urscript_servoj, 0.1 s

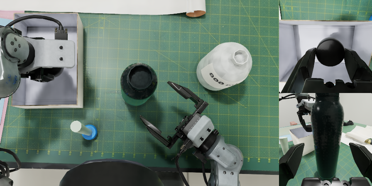R joints 15 -7 -8 -45 14 13 59, 199 -65 147, 62 79 0, 79 -62 -2, 82. L joints -76 74 -53 -15 -14 49 -81, 273 159 111, 1 -26 -97, -100 -4 0, 47. Camera 149 2 784, 10 -4 -99, 3 -100 5
servoj([0.2625, -0.1169, -0.1417, -0.7773, 0.2418, 0.2298, 1.0238]) # right
rq_move(0) # right
servoj([-1.3190, 1.2864, -0.9217, -0.2560, -0.2471, 0.8585, -1.4055]) # left
rq_move(107) # left

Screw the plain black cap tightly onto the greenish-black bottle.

servoj([0.2495, -0.1096, -0.1159, -0.7703, 0.2156, 0.2312, 1.0084]) # right
servoj([-1.3617, 1.2727, -0.9493, -0.2523, -0.2783, 0.8912, -1.4151]) # left
rq_move(244) # left
